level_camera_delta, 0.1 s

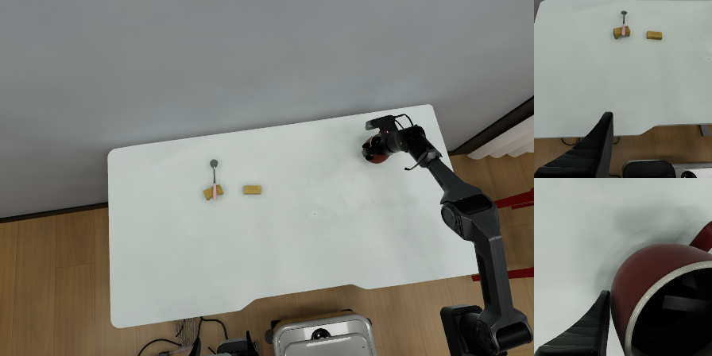R 388 1114 425, -6 97 22, 96 0 29, 91. L -79 830 -121, -6 68 73, 99 -4 12, 100. Camera 1159, 2 96 28, 100 -2 0

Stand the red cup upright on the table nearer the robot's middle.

R500458501501500501479
